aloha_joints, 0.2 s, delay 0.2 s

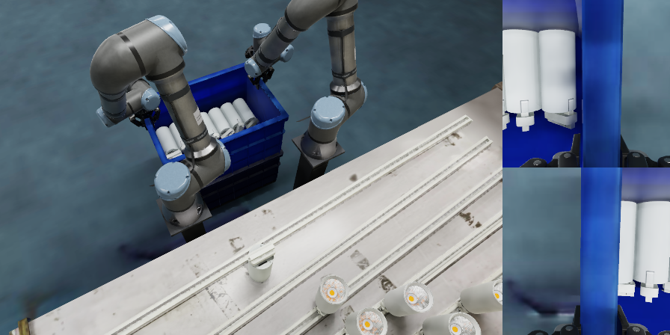R joints -256 -112 -126 -32 90 15, -482 -286 662, 0 0 -100, 3 100 0, 32. L joints 108 -111 -129 -31 90 19, -468 290 661, 1 0 -100, 2 100 0, 33. Camera 570 -327 1803, -47 25 -85, 48 88 0
[1.889, -1.935, -2.243, -0.541, 1.572, 0.338, 0.38, -4.474, -1.958, -2.207, -0.551, 1.574, 0.259, 0.36]

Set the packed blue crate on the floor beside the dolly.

[1.889, -1.922, -2.241, -0.553, 1.572, 0.337, 0.14, -4.474, -1.947, -2.201, -0.570, 1.574, 0.259, 0.14]
